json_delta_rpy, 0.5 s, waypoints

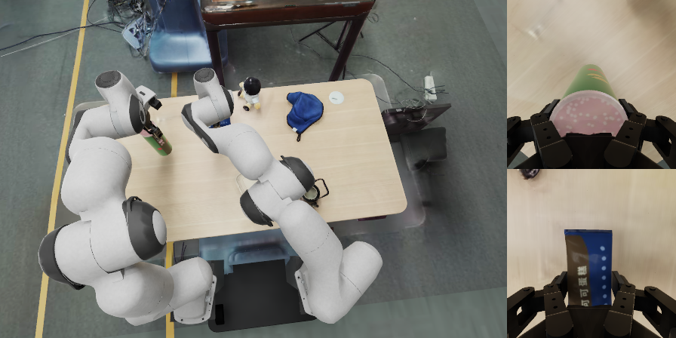R 662 142 81, 0 0 -100, -99 -11 0, 51. L 551 379 224, -1 0 -100, -60 -80 0, 66. Camera 77 11 1175, 31 -2 -95, -5 -100 0

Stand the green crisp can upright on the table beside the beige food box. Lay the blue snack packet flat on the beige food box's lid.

{"right": {"position": {"x": -28.1, "y": -15.1, "z": 5.6}, "rotation": {"roll": 0.5, "pitch": 0.1, "yaw": -6.8}, "grip": 0.60}, "left": {"position": {"x": -18.5, "y": -17.1, "z": 0.5}, "rotation": {"roll": 0.0, "pitch": -0.2, "yaw": 0.1}, "grip": 0.30}}
